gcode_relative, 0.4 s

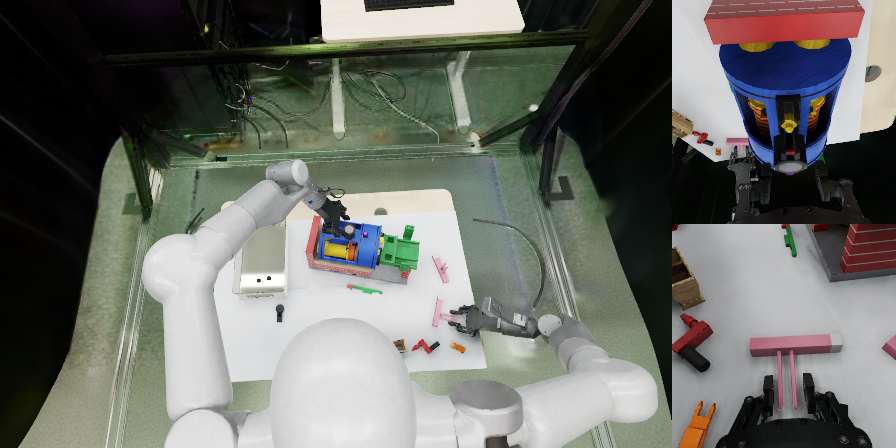R 281 -340 16, 28 82 -50, 95 -33 0, 27. L 511 -22 227, -12 -47 -87, 97 -24 0, 43. Camera 30 4 1229, 43 -1 -90, -6 -100 -2

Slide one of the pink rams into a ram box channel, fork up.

T1 G91 G1 X0.2 Y1.3 Z-0.1 A0.1 B0.0 C0.1 S24.4
T2 G91 G1 X0.0 Y0.0 Z0.0 A0.0 B0.0 C0.0 S41.9
